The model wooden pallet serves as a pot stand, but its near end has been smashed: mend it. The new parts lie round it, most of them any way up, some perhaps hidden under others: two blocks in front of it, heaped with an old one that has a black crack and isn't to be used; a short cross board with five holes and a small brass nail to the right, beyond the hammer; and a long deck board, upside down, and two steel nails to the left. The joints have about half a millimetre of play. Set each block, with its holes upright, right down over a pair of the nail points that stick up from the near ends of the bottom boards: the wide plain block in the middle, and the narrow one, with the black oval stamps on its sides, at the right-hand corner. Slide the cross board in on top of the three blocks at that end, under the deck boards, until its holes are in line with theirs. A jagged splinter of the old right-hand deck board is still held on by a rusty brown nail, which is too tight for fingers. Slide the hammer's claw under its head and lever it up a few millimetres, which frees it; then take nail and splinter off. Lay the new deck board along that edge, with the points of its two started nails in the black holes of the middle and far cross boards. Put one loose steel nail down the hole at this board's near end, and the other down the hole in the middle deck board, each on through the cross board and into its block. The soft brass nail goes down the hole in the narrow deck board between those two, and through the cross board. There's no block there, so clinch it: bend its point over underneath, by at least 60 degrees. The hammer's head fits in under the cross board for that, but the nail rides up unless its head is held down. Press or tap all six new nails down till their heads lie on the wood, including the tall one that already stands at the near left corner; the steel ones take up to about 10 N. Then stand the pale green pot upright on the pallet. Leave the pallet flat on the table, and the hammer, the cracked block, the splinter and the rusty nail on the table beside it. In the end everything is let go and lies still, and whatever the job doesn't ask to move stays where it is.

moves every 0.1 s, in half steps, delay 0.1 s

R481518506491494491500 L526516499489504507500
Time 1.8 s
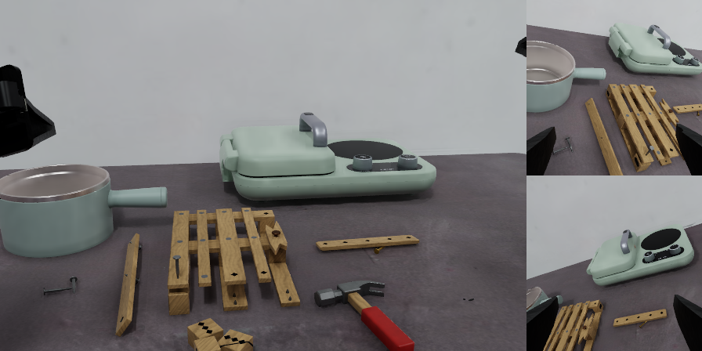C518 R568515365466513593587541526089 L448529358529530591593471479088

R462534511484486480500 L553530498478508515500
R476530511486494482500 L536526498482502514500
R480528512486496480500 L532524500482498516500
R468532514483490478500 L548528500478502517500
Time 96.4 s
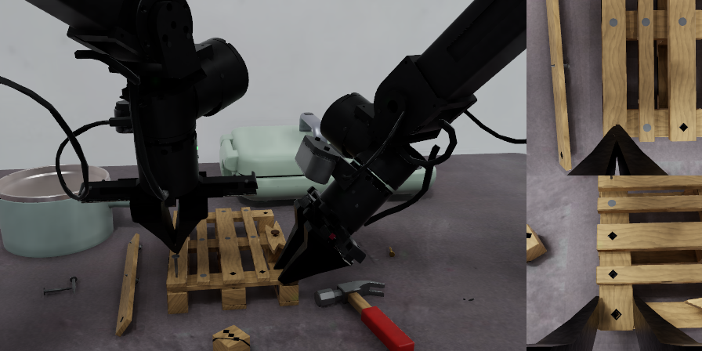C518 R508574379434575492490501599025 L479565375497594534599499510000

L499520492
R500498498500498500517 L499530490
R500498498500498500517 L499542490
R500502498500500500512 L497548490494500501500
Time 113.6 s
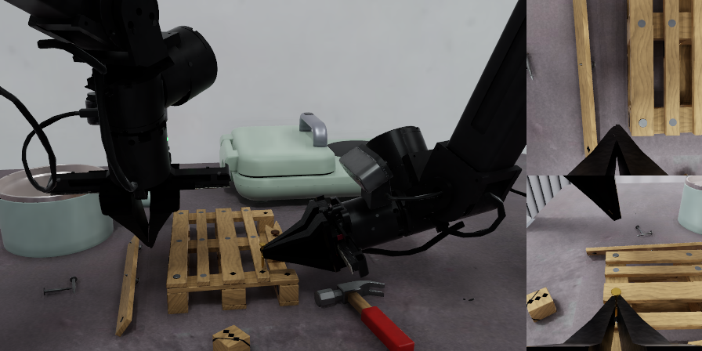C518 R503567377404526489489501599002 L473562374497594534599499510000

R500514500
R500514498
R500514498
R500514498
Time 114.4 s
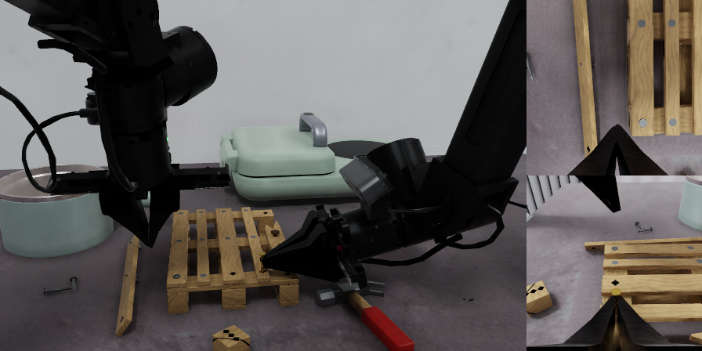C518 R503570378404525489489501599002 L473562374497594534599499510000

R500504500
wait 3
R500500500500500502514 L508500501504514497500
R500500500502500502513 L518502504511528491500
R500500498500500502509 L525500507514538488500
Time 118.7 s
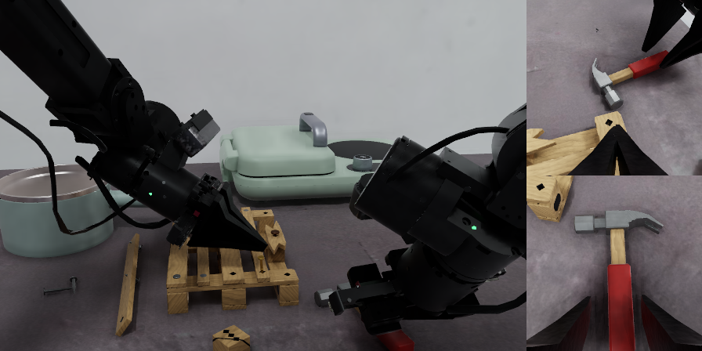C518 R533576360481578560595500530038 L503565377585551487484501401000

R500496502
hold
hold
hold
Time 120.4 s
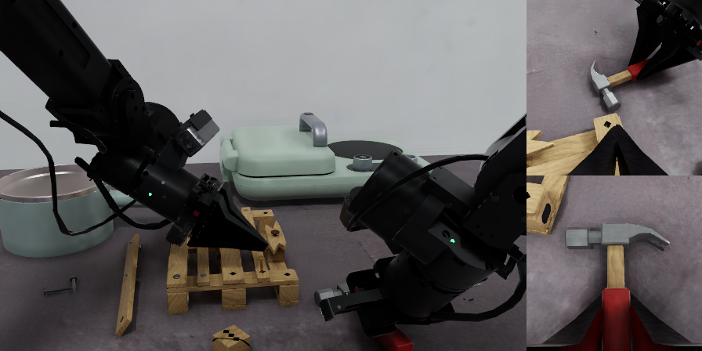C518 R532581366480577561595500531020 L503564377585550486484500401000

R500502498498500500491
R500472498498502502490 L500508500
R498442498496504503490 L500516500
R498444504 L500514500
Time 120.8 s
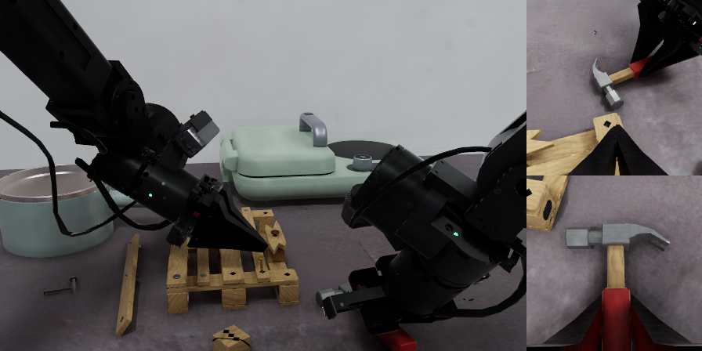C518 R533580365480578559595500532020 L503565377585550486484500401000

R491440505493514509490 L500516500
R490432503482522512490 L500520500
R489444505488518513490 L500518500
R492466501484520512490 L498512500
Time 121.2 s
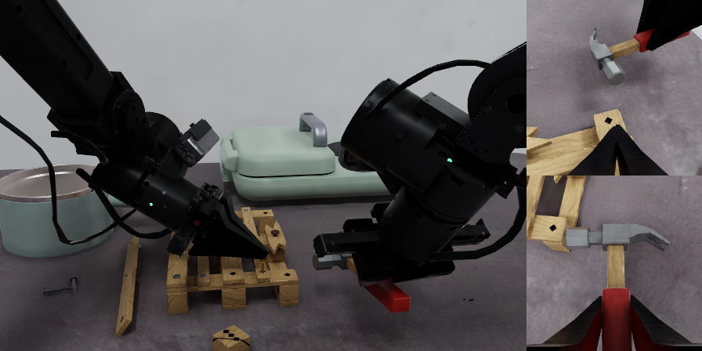C518 R530568365479581554597508525020 L504567377586549486483501401000

R490474499478524515490 L498508498
R479468504475528521490 L498516498
R480472502475530521490 L498524498
R482476500475530519490 L494530499
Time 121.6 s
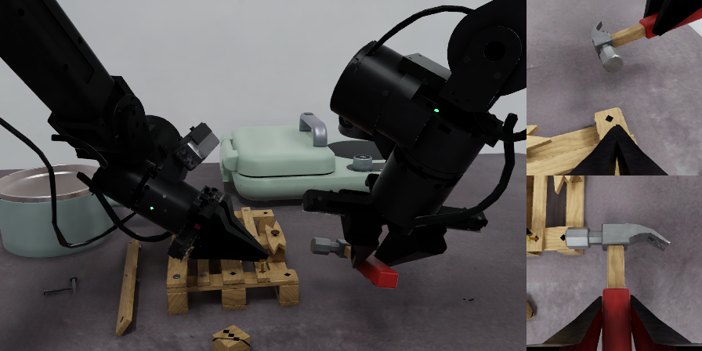C518 R528564364479587544598520509020 L504568377586549486483501401000

R482476502475530519490 L492530497
R480478502473530521490 L490528497
R480480502473530521490 L490528499
R480482502473530519490 L486536498499498508500
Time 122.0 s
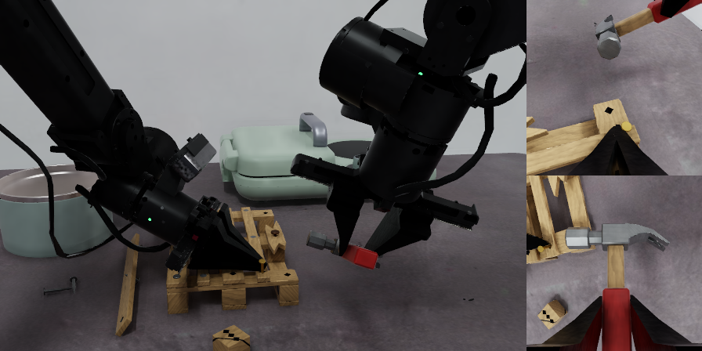C518 R525561363475592531594530487020 L503571377587547486483502401000

R480482502475530519490 L484542498499496510500
R478482501475530519490 L482548500500496514500
R478480501475530521490 L480554500500496518500
R478480501473530521490 L480554500500494520500
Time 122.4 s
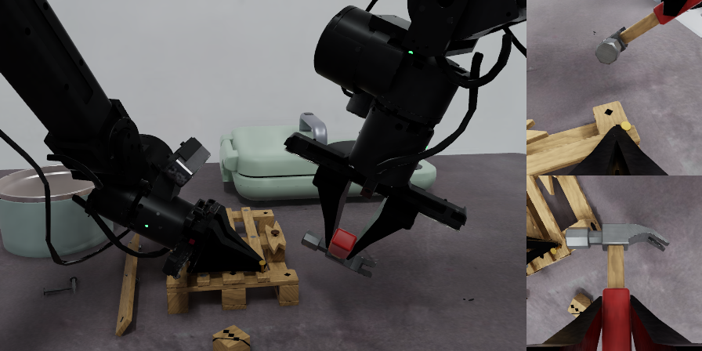C518 R521559362469593519586536464020 L503571377590541485481504402000

R478482501473528519490 L480554500497492524500
R478484501473528519490 L480554502497492526500
R478484501473528519490 L480554500497492526500
R478482501473530521490 L480554500497492526500
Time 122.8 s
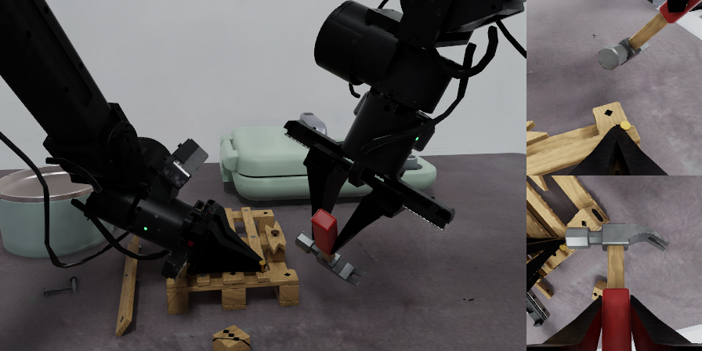C518 R517557361460591508573537443020 L503571377590540484481505402000

R478482501473530521490 L480554502497492526500
R475482503473528521490 L480554502497492526500
R475484503473528521490 L480554500497492526500
R473482503473528521490 L480554500497492528500
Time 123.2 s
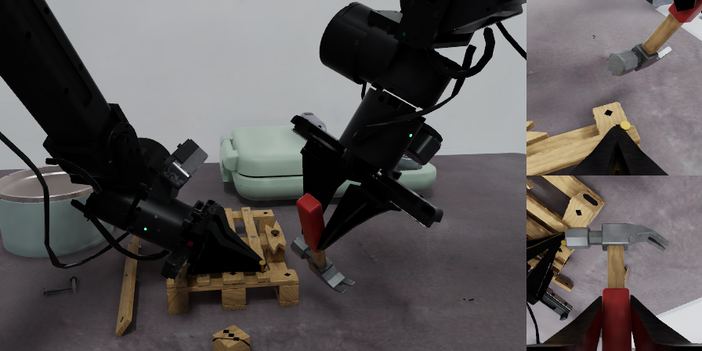C518 R514555361451587500558532425020 L503571377591539484481505402000

R473484503473528521490 L480554502497492528500
R476490501471528521490 L480554500497492528500
R476490501471530521490 L480554500497492528500
R476492501471530521490 L480554500497492528500
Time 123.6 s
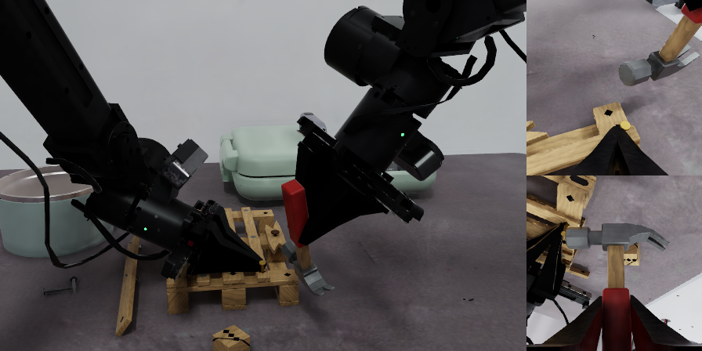C518 R510554361441580494540523411020 L503571377591539484481504402000

R476492501471528521490 L480554500497492528500
R476498501473528523490 L480554500497492528500
R473506503473528523490 L480554500497492528500
R477516505480522518490 L480554500497492528500
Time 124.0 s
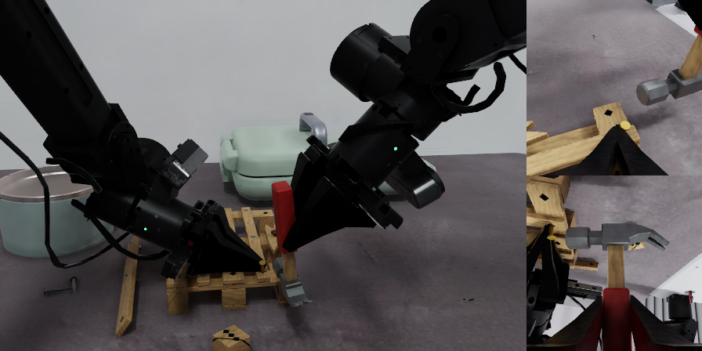C518 R507555360431572492521509403020 L503571377591539484481504402000

R481520506486514514490 L480554502497492528500
R487522506491510511490 L480554500497492528500
R487516504493506509490 L480554500497492528500
R489506505497504508490 L480554502497492526500
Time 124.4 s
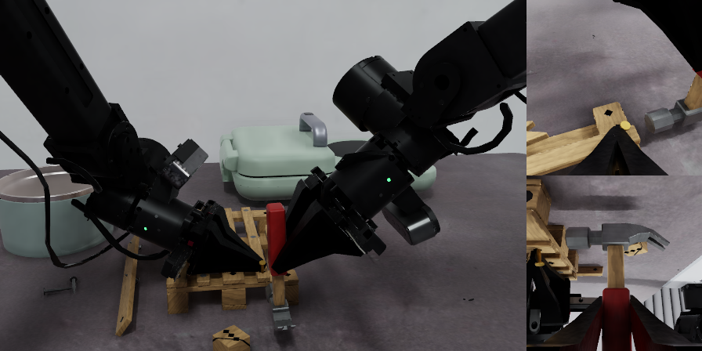C518 R505561360426567492512501401020 L503571377591539484481504402000

R491504505499502506490 L480554502497492526500
R493506505 L480554500499492526500
R494508503 L480554500499492528500
R496508503 L480554502497492528500
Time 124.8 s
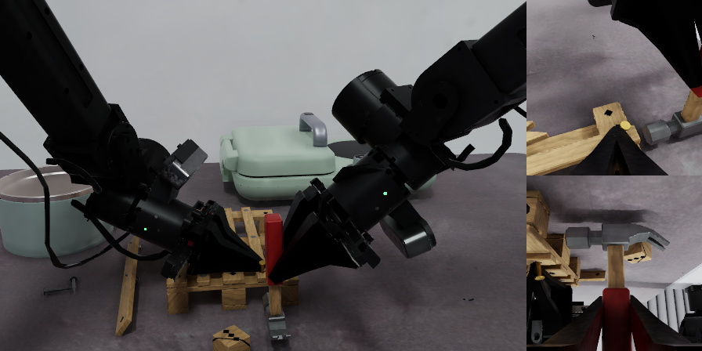C518 R504564361425566493510501401020 L503571377591539484481504402000

R493506505 L480554502497492528500
R493502505 L480554500497492528500
R496498503 L480554500499492528500
R496496501 L480554502497492528500
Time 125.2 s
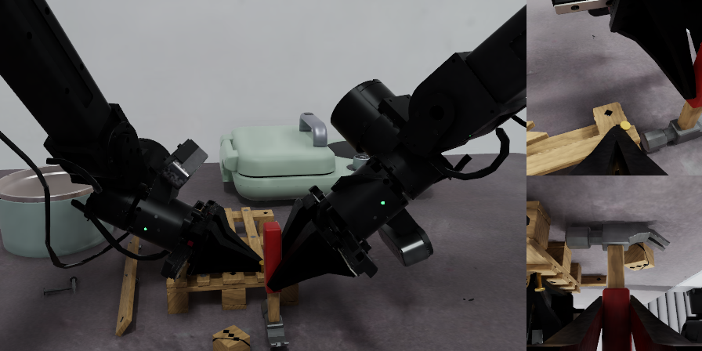C518 R504566361425565493510501401020 L503571377591539484481504402000

R498496502 L480554502497492528500
R498496502 L480554500497492528500
R496496501 L480554500499492528500
R496496501 L480554502499492528500
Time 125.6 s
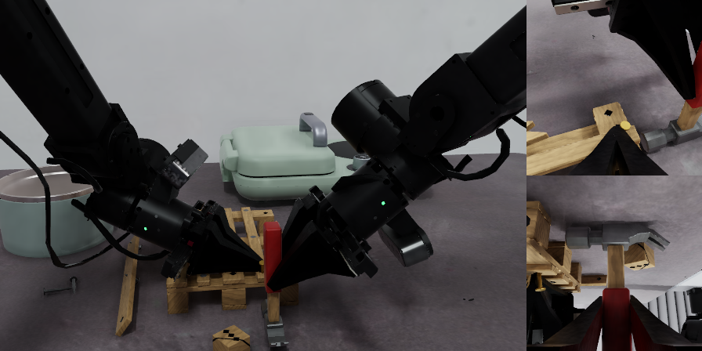C518 R504566361425565493510501401020 L503571377591539484481504402000

R498496500 L480554502499492528500
L480554500499492528500
L480554502499492528500
L480554502497492528500
L480554500497492528500
R497500506 L478558499499492528500
R495504511 L478560499499492528500
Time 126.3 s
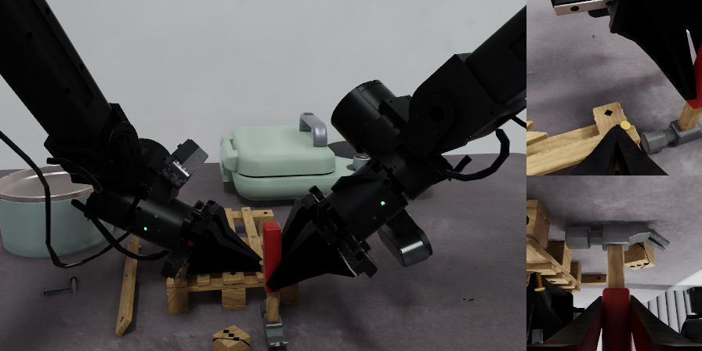C518 R504566361424565492510500401020 L503571377591539484481504402000

R495504509 L478560499499492528500
R497504512500498500490 L476562499497492528500
R498504514 L476566499497492528500
R501504510 L476566499496490530500
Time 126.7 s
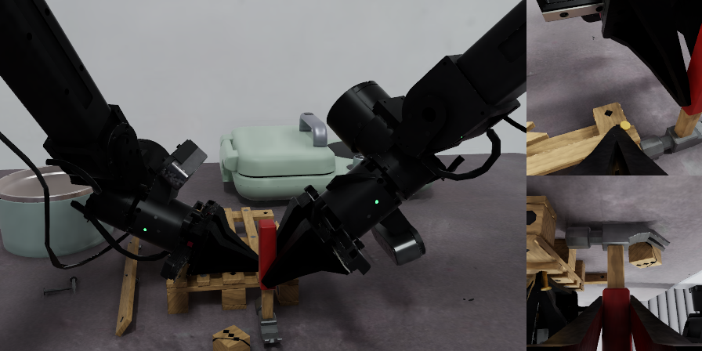C518 R502566363424564492510500401020 L503571377591538484480505402000

R501504510 L474568499496490532500
R501504512 L474572499496490532500
R501504512 L474572499496490532500
R503504512 L474572499496490534500
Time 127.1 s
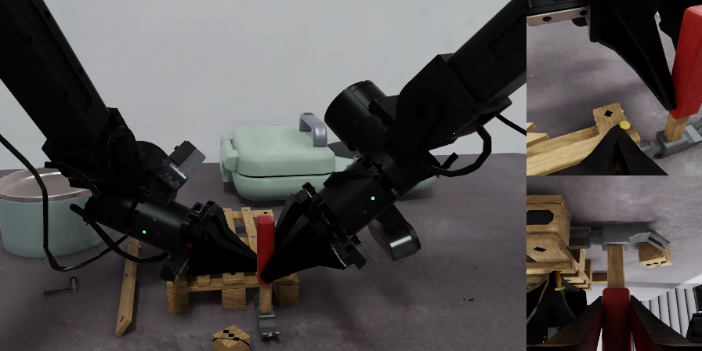C518 R502566365424564492511500401020 L503571377592537484480506402000

R502504514 L474572499496490536500
R501504510 L474572499496490536500
R501502508 L472572499496490536500
R501498510 L474572499496490536500
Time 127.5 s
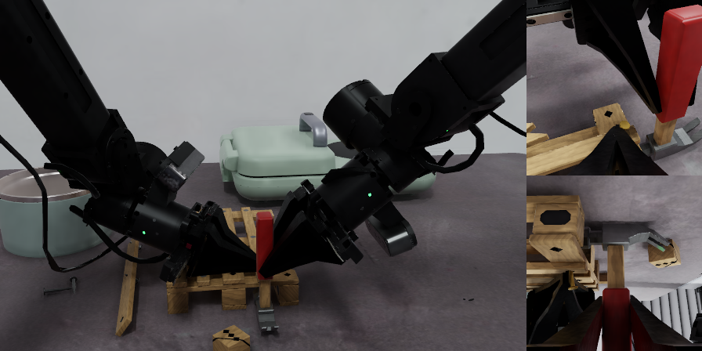C518 R502566368424564492510500401020 L503571377592536484480506402000

R501498510 L474572499496490536500
R501498508 L474572499496490536500
R501498508 L472572499496490536500
R501498508 L474572499496490536500
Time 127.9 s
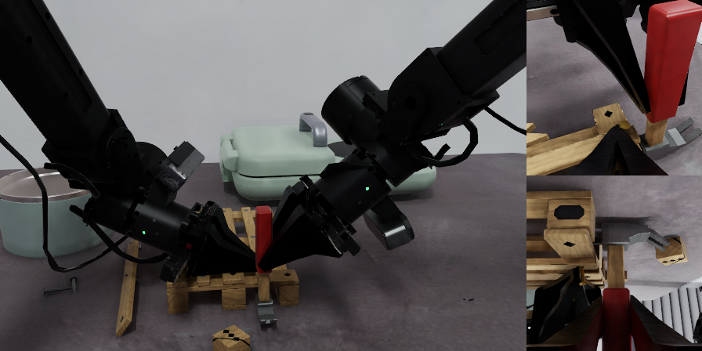C518 R502565370424564492510500401020 L503571377592536484480506402000

R501500504 L474572499496490536500
L474572499496490536500
L474572499496490536500
L474572499496490536500
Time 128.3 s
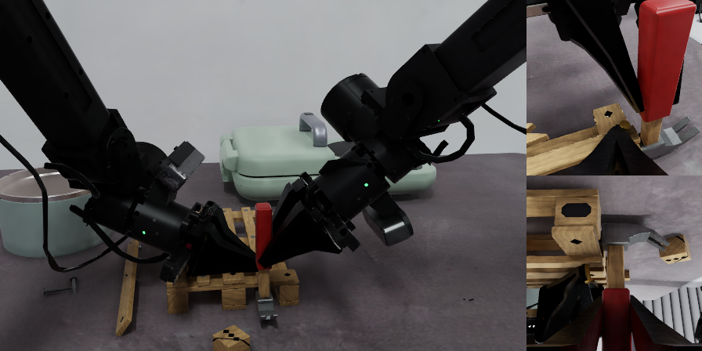C518 R502565371424564492510500401020 L503571377592536484480506402000

L474572499496490536500
L474572499494490535500
L474572499494490535500
L472572499496490536500
L474572499496490536500
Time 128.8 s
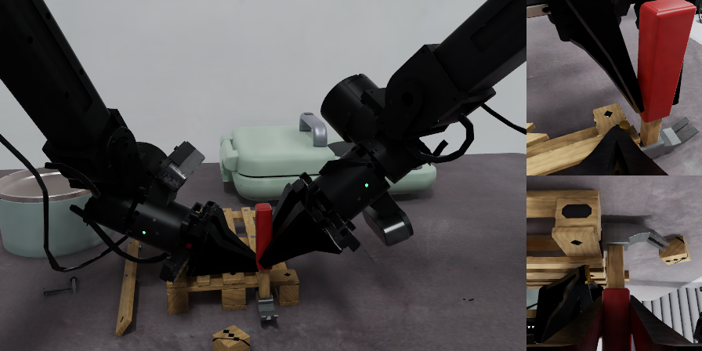C518 R502565371424564492511500401020 L503571377592536483480506402000

L474572499496490536500
R500504498 L480554500496490536500
R500506496 L486534502496490536500
R500510496 L490518503496490534500
R501512494 L493502505497492526500
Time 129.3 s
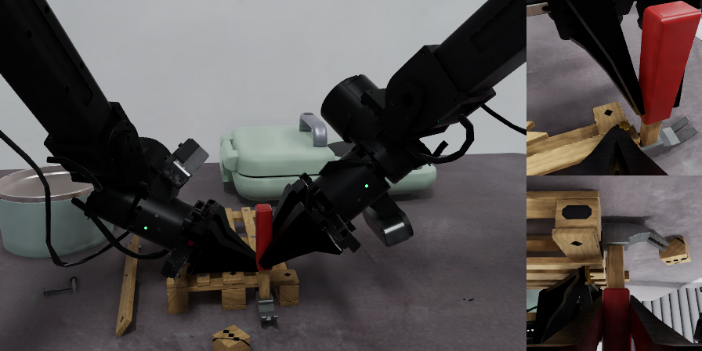C518 R502565371424564492511500401020 L503571377590542484481504402000

R502508484 L487496506496494518500
R501504476 L479490505497494510500
R504502470 L484480502
R505502472 L494474501
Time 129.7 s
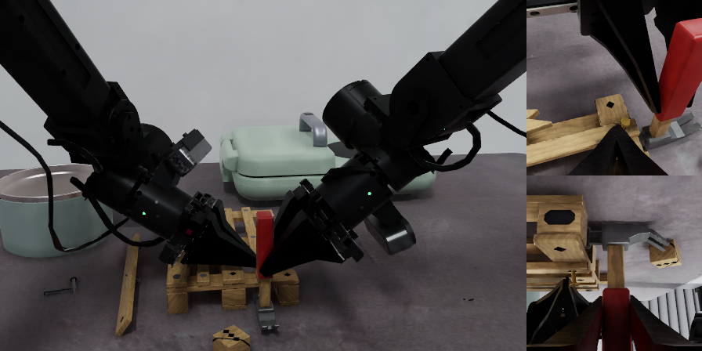C518 R502566368424564491512500401020 L501569378586549486484500401000

R504502482 L500482500
R502502486 L502492496
R502500486 L505498495
R502500484 L507498493
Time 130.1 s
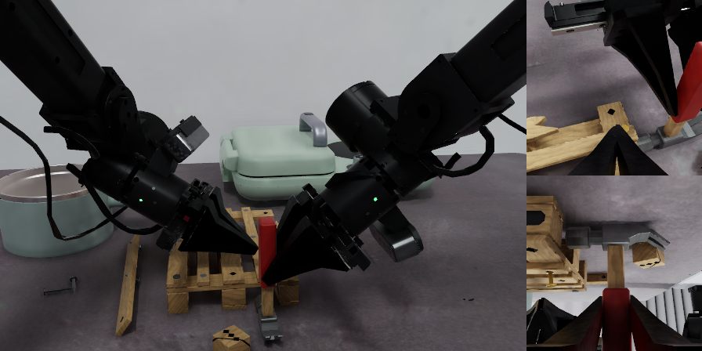C518 R502566364424564491512500401020 L501566378586549486484500401000

R504500486 L507500495
R503502494 L507504495
L509506493
L509506493
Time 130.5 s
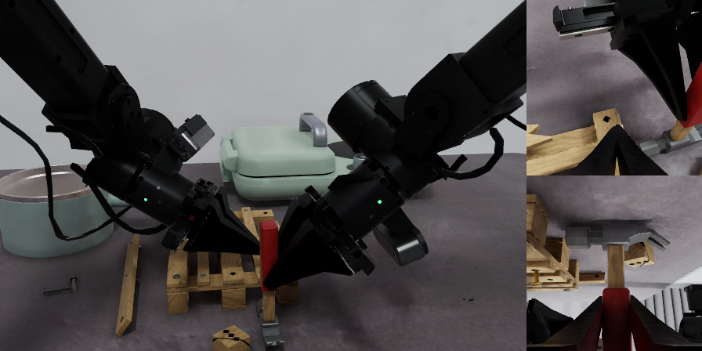C518 R503566361424564491512500401020 L503566377586549486484500401000

L506502497
hold
hold
L500504502
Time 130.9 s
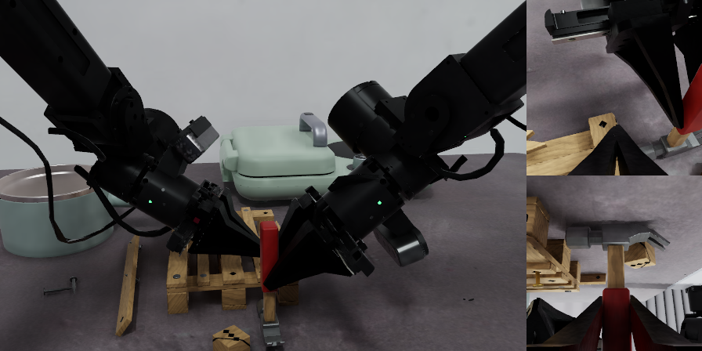C518 R503566361424564491511500401020 L504566376586549486484500401000

L500504502
hold
hold
hold
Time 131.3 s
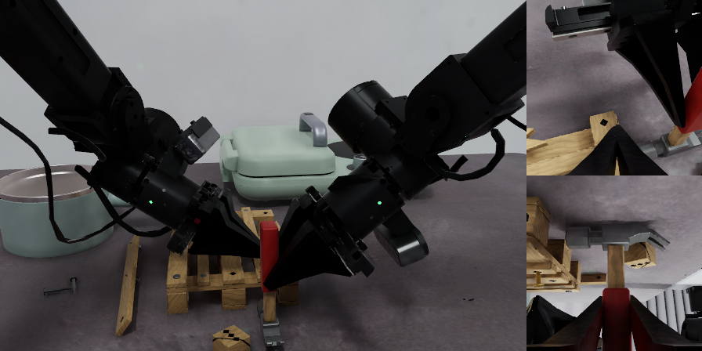C518 R503566361424565492511500401020 L504566376586550486484500401000

L498508500
L498514500
L498518502
L496522503
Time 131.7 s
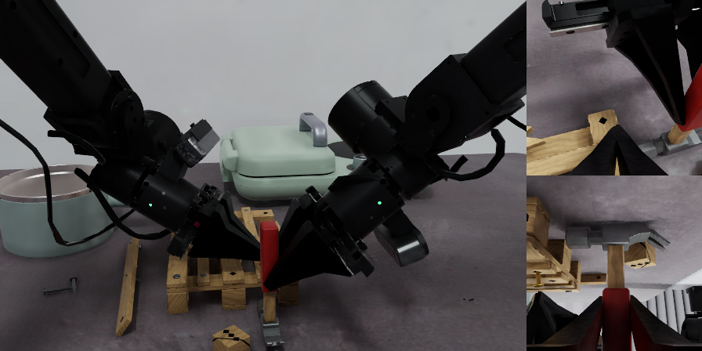C518 R503566361424565492511500401020 L504567376586550487484500401000

L494522503
L492526503
L492526503
L492528503
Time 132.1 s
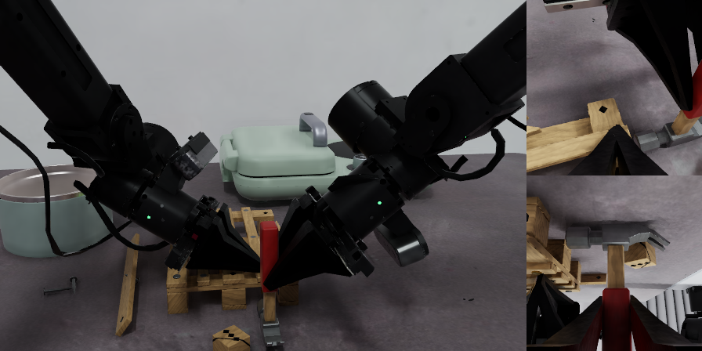C518 R503566361424565492511500401020 L503571376586549486485500401000

L492526503
L490532503501500506500
L487538504501498510500
L485542504501498512500
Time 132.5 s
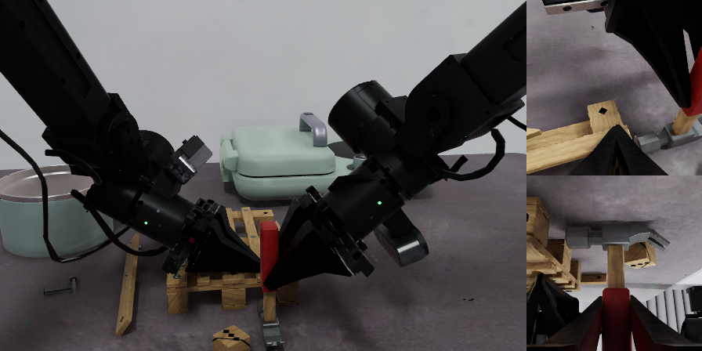C518 R503566361424565492511500401020 L503571376588545485483501401000

L483548504502496514500
L481554506502496516500
L479558505502496520500
L479560505499494522500
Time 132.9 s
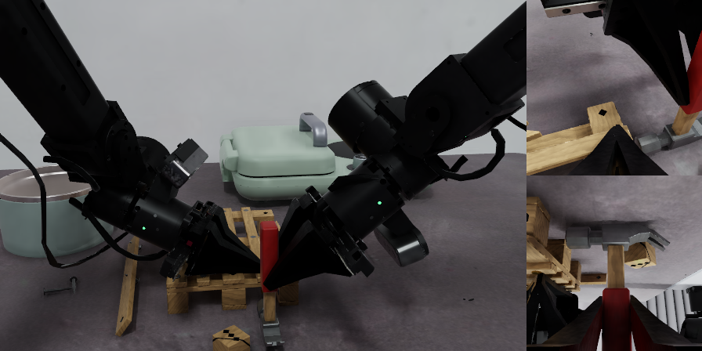C518 R503566361424565492511500401020 L503571376590540484481503402000

L479560505501492526500
L479560505501492526500
L479560505499492528500
L479560505499492528500
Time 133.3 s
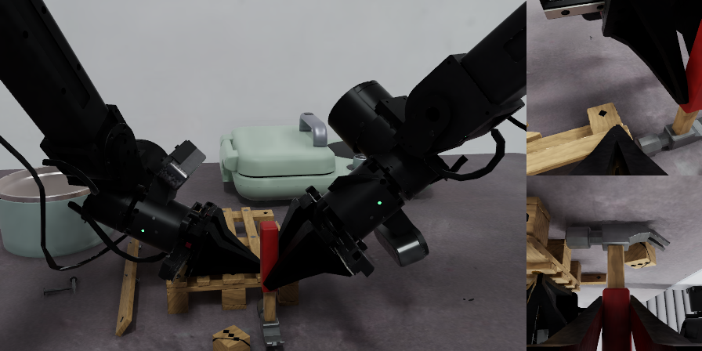C518 R503566361424565492511500401020 L503571376591538484481504402000

L479560505499492528500
L479560507501492528500
L479558507501492528500
L479560505501492528500
L479560505501492528500
L479560505499492528500
R499500506 L479560505499492528500
R499500512502502500490 L479560505499492528500
R499500512 L479558507501492528500
R498500514 L479558507501492528500
R498500518502502500490 L479560505500492530500
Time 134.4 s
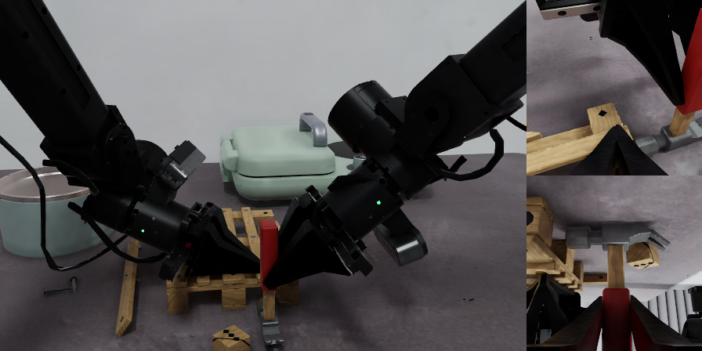C518 R503566362424564492510500401020 L503571376591538484481503402000

R500502516 L479560507500492530500
R500500516 L479560507500492530500
R498500518 L479560505501492528500
R498502514 L479560507501492528500
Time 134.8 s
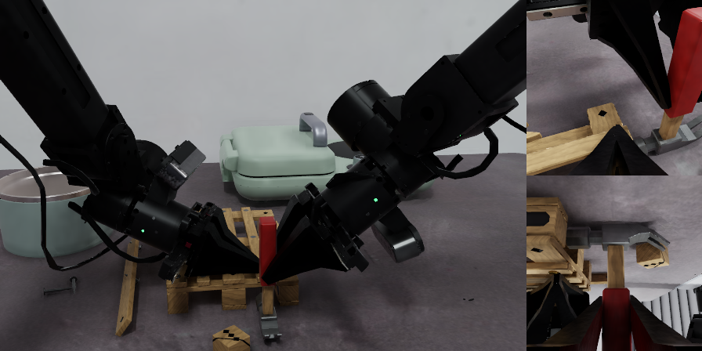C518 R503566365424564494509501400020 L503571376591538483481503402000

R498502514 L479560505501492528500
R500500516 L479560505500492530500
R500500516 L479560505500492530500
R500498518 L479560507501492528500
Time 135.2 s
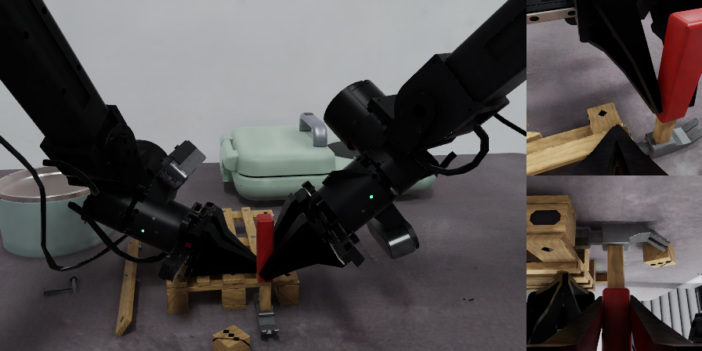C518 R502566367423564492510500401020 L503571376591538484481503402000

R499494522 L479560507501492528500
R499494522506502499490 L479560505501492528500
R499492526508502499490 L479560505499492528500
R498490530508502501490 L479560505498492530500
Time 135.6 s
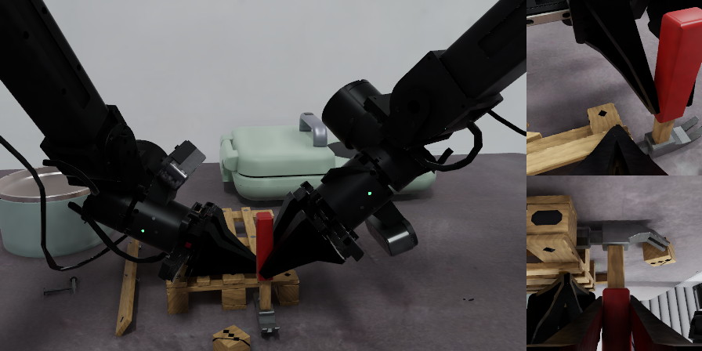C518 R502566367424564490511497401020 L503571376591538484481504402000

R498490530508504501490 L479558505498492530500
R497490524510502501490 L479560505501492528500
R498492520508502501490 L479560507501492528500
R496492518508500503490 L479560507501492528500
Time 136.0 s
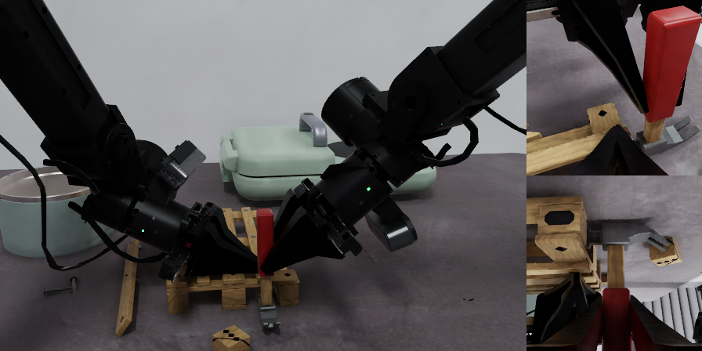C518 R502565369425565491510497401020 L503571376591538483481503402000

R496492516508500503490 L479560505501492528500
R496492516508500503490 L479560505501492528500
R497492512 L479560505498492530500
R498496502 L479560505498492530500
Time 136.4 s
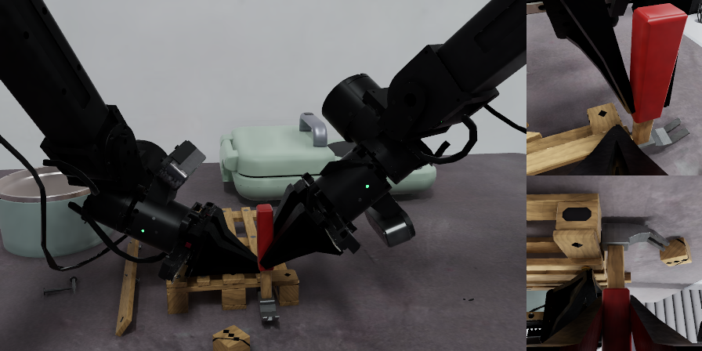C518 R502565371424565494509501400020 L503571376591538483481503402000

L479560507501492528500
R498498498 L479560507501492528500
L479560505501492528500
L479560505501492528500
L479560505500492530500
L479560505500492530500
L479560505500492530500
L479560507501492528500
L479560507501492528500
L479560507501492528500
L479560505500492530500
L479560505500492530500
L479560507501492528500
R499502496 L479560507501492528500
R499504496 L479560505501492528500
R499508494 L479560505500492530500
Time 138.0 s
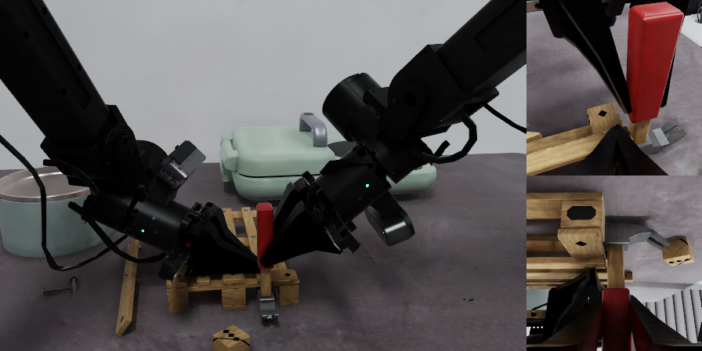C518 R502565371424565494509501400020 L503571376591538483481503402000

R501510494 L479560505500492530500
R502510484 L479560505500492530500
R505510474 L479560507501492528500
R509510461 L479560507500492530500
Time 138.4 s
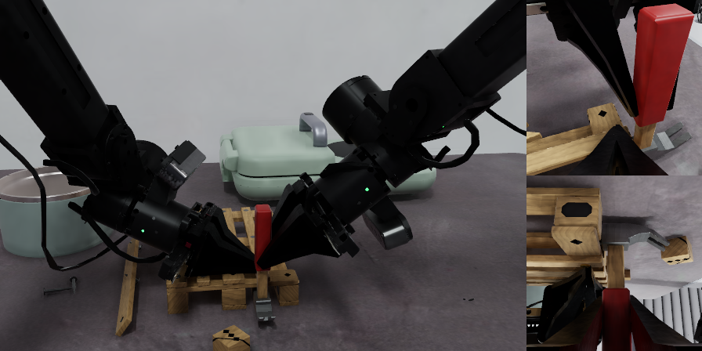C518 R501565370422563493511503401020 L503571376591538483481503402000

R513510457497504494490 L479560505500492530500
R514492465497506492490 L479560505501492528500
R513470477499508492490 L479560507501492528500
R513446508509508493490 L479560505501492528500
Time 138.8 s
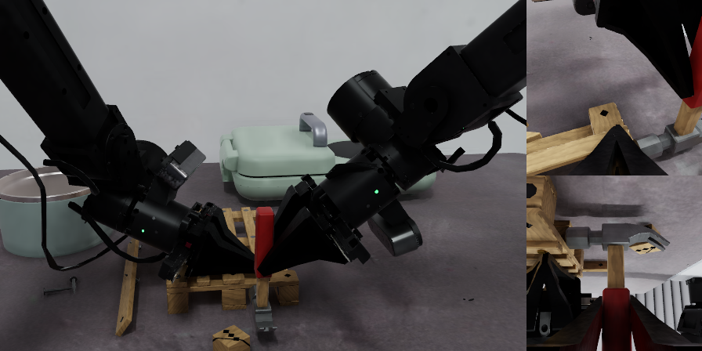C518 R501561362421561491512502401020 L503571376591538483481503402000

R516432534515508492490 L479560505500492530500
R518436567529508493490 L479560505500492530500
R520452585537508492490 L479560505500492530500
R519476589537506492490 L479560507500492530500
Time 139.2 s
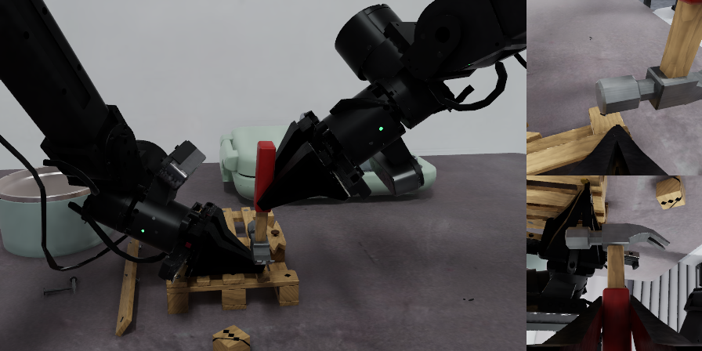C518 R502545369420559501511516402020 L503571376591538483481503402000

R518492585537506492490 L479560507501492528500
R514504564529506493490 L479560507501492528500
R512506568531506496490 L479560505501492528500
R512506580535506496490 L479560505500492530500
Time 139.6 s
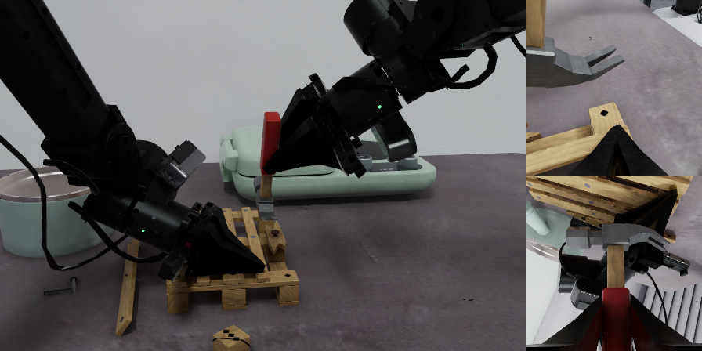C518 R503542381419558512510533406020 L503571376591538483481503402000

R512508570531506496490 L479560505500492530500
R512520570531508496490 L479560505501492528500
R510532570531506498490 L479560507501492528500
R514538570529508495490 L479560505500492530500
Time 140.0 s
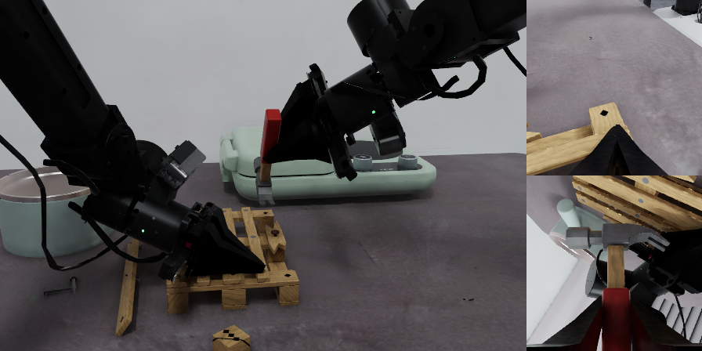C518 R503542394418552523509552415020 L503571376591538483481503402000

R512528546519508494490 L479560505500492530500
R510530531515506496490 L479560507501492528500
R511536528513506496490 L479560507501492528500
R511542526509508495490 L479560505501492528500
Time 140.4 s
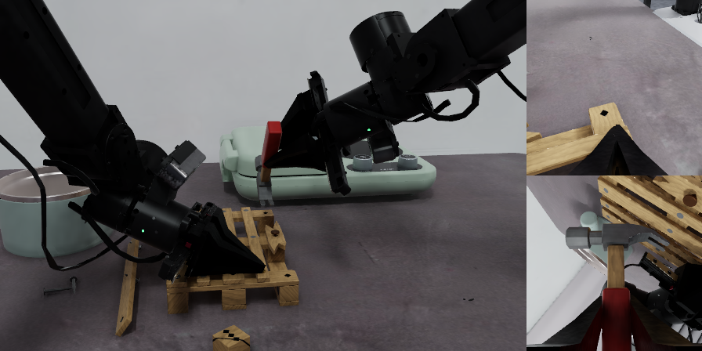C518 R504546401417548529508561421020 L503571376591538483481503402000

R511534524509508495490 L479558505500492530500
R509528521509508495490 L479560505500492530500
R510526515505508495490 L479560505500492530500
R511528509503508494490 L479560507500492530500
